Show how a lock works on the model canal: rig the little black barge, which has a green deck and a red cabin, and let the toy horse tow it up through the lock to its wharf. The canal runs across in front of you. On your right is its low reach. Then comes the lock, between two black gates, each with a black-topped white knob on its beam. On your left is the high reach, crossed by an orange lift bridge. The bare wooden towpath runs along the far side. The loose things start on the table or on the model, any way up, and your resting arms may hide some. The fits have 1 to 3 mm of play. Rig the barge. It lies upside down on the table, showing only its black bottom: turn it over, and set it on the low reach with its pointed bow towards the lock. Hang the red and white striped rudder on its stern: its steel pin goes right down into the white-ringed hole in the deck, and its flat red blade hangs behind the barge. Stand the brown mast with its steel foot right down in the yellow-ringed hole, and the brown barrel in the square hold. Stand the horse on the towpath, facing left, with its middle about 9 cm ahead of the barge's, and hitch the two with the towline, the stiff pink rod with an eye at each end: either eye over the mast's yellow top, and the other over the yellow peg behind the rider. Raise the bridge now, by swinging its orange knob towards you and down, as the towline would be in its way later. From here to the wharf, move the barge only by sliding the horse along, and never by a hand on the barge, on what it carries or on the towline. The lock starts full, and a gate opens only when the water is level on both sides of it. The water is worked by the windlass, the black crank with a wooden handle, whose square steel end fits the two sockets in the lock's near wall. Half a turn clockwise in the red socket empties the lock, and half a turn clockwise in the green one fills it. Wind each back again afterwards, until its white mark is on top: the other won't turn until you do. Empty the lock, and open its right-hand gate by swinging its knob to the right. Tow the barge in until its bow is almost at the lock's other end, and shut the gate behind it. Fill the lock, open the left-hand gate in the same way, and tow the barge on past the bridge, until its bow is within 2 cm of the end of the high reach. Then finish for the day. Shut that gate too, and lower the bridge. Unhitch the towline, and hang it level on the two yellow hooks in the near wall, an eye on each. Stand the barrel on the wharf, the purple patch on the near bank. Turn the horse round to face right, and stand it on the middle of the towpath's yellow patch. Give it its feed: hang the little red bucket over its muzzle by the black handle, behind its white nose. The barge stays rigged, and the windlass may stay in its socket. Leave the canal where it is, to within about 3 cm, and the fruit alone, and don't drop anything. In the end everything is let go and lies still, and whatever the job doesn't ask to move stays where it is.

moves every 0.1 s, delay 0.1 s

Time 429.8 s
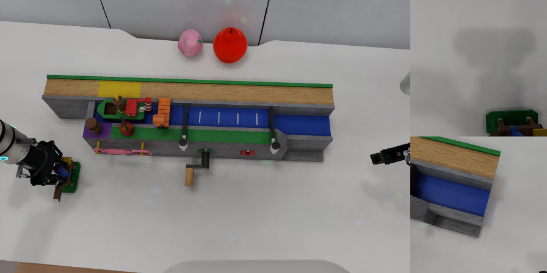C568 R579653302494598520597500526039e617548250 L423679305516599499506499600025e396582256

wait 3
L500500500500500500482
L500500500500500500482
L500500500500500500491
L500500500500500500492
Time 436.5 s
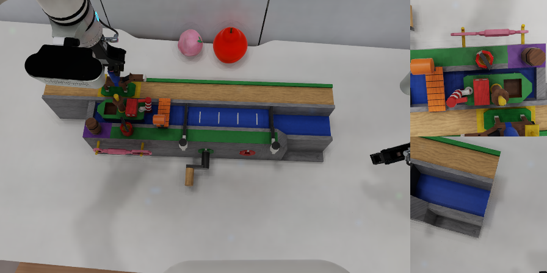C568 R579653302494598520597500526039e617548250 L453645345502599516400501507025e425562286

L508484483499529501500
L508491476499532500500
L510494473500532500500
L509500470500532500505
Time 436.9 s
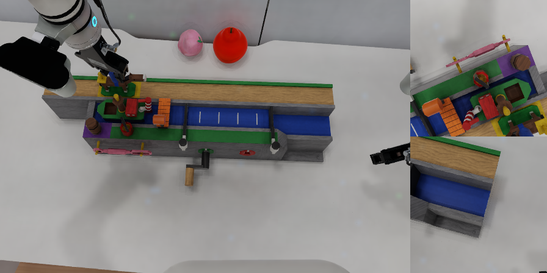C568 R579653302494598520597500526039e617548250 L458640336508599513415500553025e419559284

L510504471500533499505e482495491
L509509474501532499500e485497491
L508510479502532498500
L504507488501518499500
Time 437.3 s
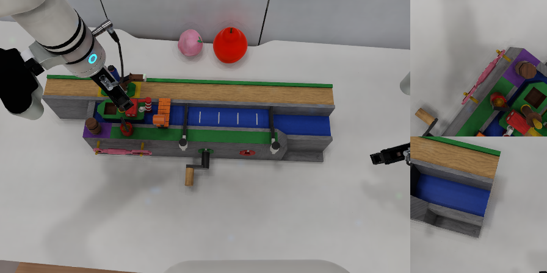C568 R579653302494598520597500526039e617548250 L462643325515598509453499588029e413559281

L500502496
L500500501
hold
hold
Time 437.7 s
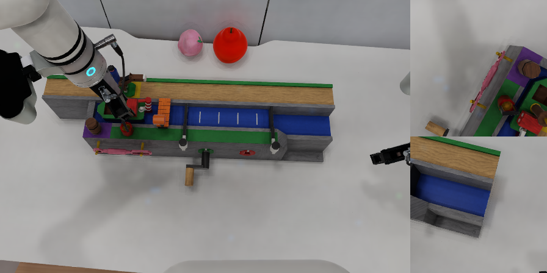C568 R579653302494598520597500526039e617548250 L462644324515598508455500589029e412560280

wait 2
L495507498
L491515496499499500500
L488519493
L489519493
L495520496
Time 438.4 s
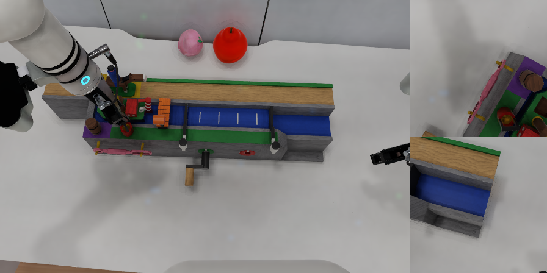C568 R579653302494598520597500526039e617548250 L458650322515598508454500589029e410563279

L501521499
L504519500
L504516499
L503511500
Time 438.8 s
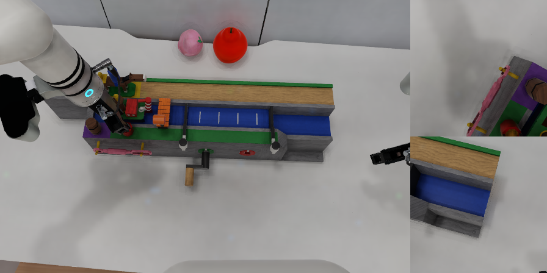C568 R579653302494598520597500526039e617548250 L458658322515599508454500589029e410567278

L503508499
L501505499
L501502499
hold
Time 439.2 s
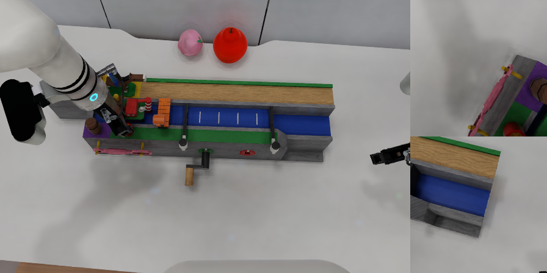C568 R579653302494598520597500526039e617548250 L459660322515598508454500589029e411568278

hold
hold
L500500500500500500482
L500500500500500500482
L500500500500500500488
